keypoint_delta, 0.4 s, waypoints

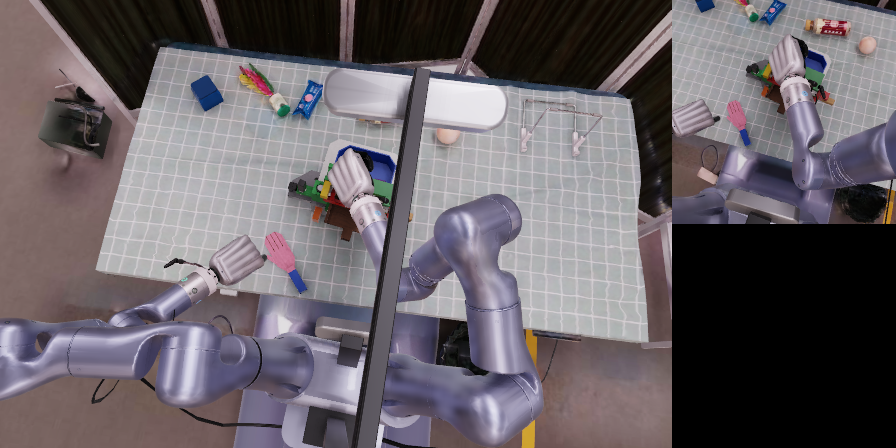R 54 925 372, 18 97 17, -68 0 73, 14, tips -26 96 106, -46 109 133, -41 79 80, -55 82 68, -71 77 58. L -211 1076 219, 0 100 -1, 86 0 52, 40, tips 11 98 126, 30 127 150, 33 77 94, 46 80 80, 63 78 73. Camera 1177, 0 96 28, 100 0 0

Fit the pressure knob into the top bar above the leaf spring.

R502500498489499517505500494t500500500i500500500m500500500 L500500500505500503494500496t500500500i500499500l500500500
